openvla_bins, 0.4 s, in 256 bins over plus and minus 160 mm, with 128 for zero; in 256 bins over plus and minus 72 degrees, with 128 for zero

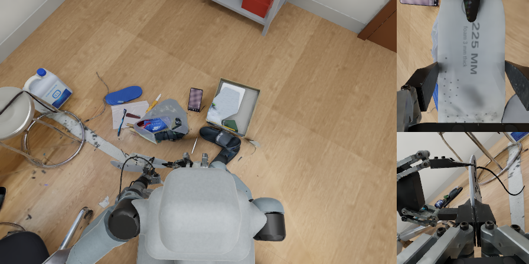R -190 174 1275, -99 -10 7, 11 -49 86, 2. L -242 170 1278, 20 -48 85, -5 86 50, 69. Camera 1496, 1 -30 -95

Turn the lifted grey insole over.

127 128 128 132 128 127 0 128 129 128 127 128 128 252
